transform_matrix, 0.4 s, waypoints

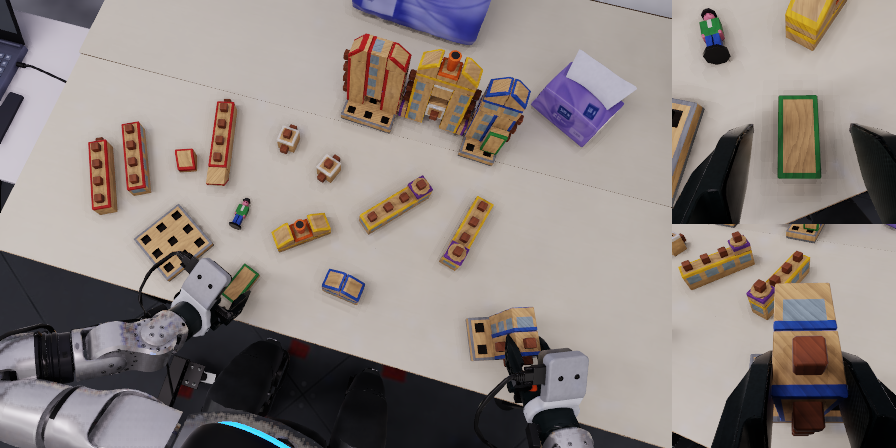R 288 -230 143, 74 43 -52, 47 -88 -5, 32. L 195 188 58, 70 -13 -70, -20 -98 -2, 55. Camera 137 -22 857, 26 12 -96, 43 -90 0
right matrix: 0.478 0.473 0.740 0.288 0.210 -0.880 0.426 -0.230 0.853 -0.048 -0.520 0.143; gripper: 0.032
left matrix: 0.682 -0.203 0.702 0.195 -0.153 -0.979 -0.135 0.188 0.715 -0.015 -0.699 0.058; gripper: 0.055

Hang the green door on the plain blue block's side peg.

right matrix: 0.622 0.562 0.545 0.384 0.096 -0.746 0.659 -0.182 0.777 -0.358 -0.518 0.210; gripper: 0.000
left matrix: 0.688 -0.201 0.697 0.193 -0.148 -0.980 -0.137 0.188 0.711 -0.009 -0.704 0.056; gripper: 0.056
